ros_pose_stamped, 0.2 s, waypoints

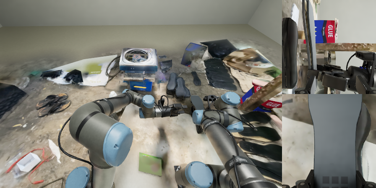R 351 -477 157, 22 -1 -98, -5 -100 0, 63. L 377 -333 220, 9 -100 0, 0 0 100, 66. Camera -54 -4 928, 64 -3 -77, -4 -100 0
right_pose: {position: {x: 0.3506, y: -0.4770, z: 0.1571}, orientation: {x: 0.994, y: -0.023, z: 0.109, w: 0.002}}
right_gripper: {position: 0.0635}
left_pose: {position: {x: 0.3772, y: -0.3327, z: 0.2203}, orientation: {x: 0.706, y: 0.030, z: 0.031, w: 0.707}}
left_gripper: {position: 0.0657}

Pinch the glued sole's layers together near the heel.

right_pose: {position: {x: 0.3406, y: -0.4858, z: 0.1458}, orientation: {x: 0.993, y: -0.033, z: 0.109, w: 0.002}}
right_gripper: {position: 0.0240}
left_pose: {position: {x: 0.3771, y: -0.3326, z: 0.2204}, orientation: {x: 0.706, y: 0.031, z: 0.030, w: 0.707}}
left_gripper: {position: 0.0661}
